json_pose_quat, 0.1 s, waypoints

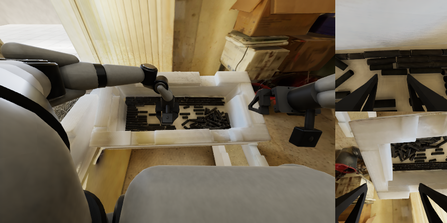R 325 -249 136, 56 3 -83, 1 100 5, 89. L 412 66 -43, -15 3 -99, 0 100 3, 51. Base. Camera 62 61 386, 70 0 -72, 1 -100 0
{"right": {"position": [0.325, -0.249, 0.136], "rotation": [0.293, 0.011, 0.956, 0.021], "gripper": 0.089}, "left": {"position": [0.412, 0.066, -0.043], "rotation": [0.076, 0.002, -0.997, -0.017], "gripper": 0.051}, "base": [0.000, 0.000, 0.000]}

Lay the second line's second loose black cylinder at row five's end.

{"left": {"position": [0.420, 0.063, -0.031], "rotation": [0.083, 0.004, -0.996, -0.026], "gripper": 0.062}, "base": [-0.001, 0.000, 0.000]}
